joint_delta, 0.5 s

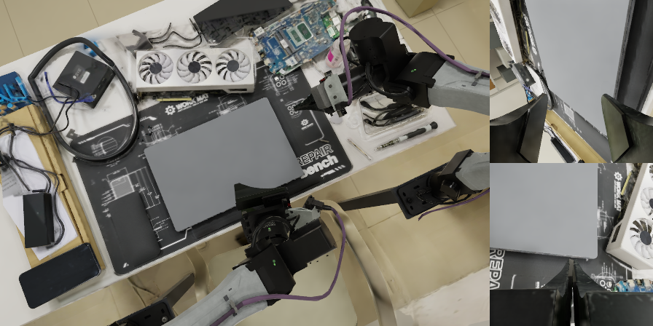R joints 24 86 48 -5 -50 -56, 289 -146 127, 11 89 -43, 95 4 32, 0. L joints -85 108 74 -37 -44 23, 162 42 98, 72 -18 -67, -67 9 -74, 61. Camera 106 67 812, 17 -8 -98, -42 -91 0

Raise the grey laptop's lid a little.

R523608585494526595500 L558550584365696522499
